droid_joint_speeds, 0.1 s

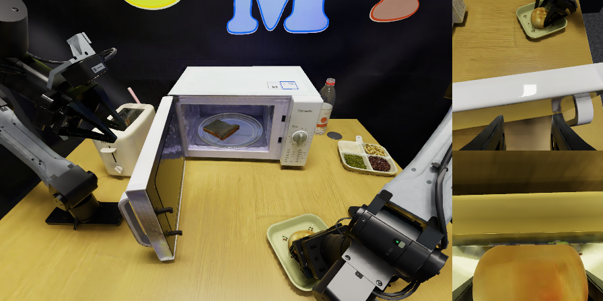R joints 130 101 55 -55 32 -68, -87 -159 30, 51 21 -83, -37 93 1, 70. L joints -112 41 69 -72 -16 -15, -27 216 296, -1 -74 -67, -100 2 0, 35. Camera -326 6 483, 79 4 -61, 4 -100 -2

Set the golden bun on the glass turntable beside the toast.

[-0.02, -0.01, -0.01, 0.01, 0.00, -0.03, 0.34, 0.00, 0.00, 0.00, 0.00, 0.00, 0.00, 0.64]
